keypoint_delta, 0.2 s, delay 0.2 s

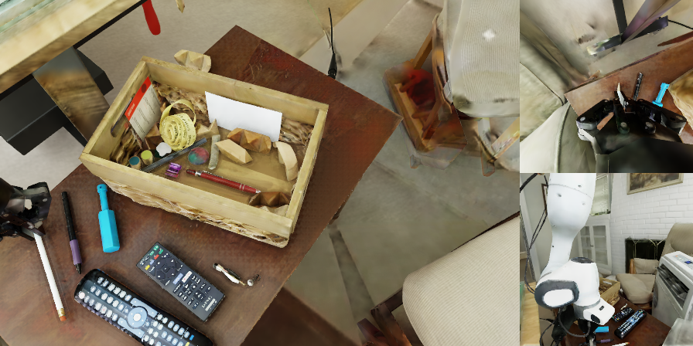R -342 521 171, 0 100 2, 87 -1 49, 6. Camera 545, -1 89 45, 100 1 0

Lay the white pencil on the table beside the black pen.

R498508500504500498494500492
